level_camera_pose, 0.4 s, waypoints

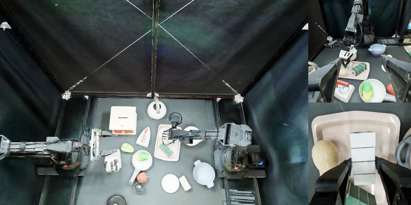R 130 1223 357, 3 97 26, 99 2 -16, 36. L -167 980 249, 100 0 7, 7 1 -100, 68. Camera 1257, 2 90 43, 100 -2 0
R533806339503597526599502484036 L458745312600500507507501400068

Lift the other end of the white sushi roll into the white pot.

R534800339505597525599499483021 L458745312600499507507500400068
